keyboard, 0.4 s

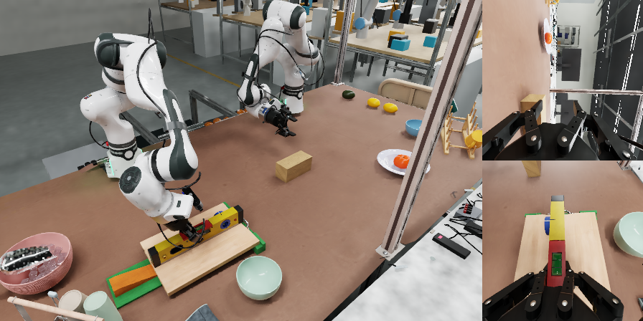R -157 784 746, 37 88 29, 56 3 -83, 33. L 246 712 1367, 59 -1 -80, 0 -100 2, 73. Camera 857, -1 55 84, 100 1 0

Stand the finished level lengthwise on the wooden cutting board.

R> x33 L> x1
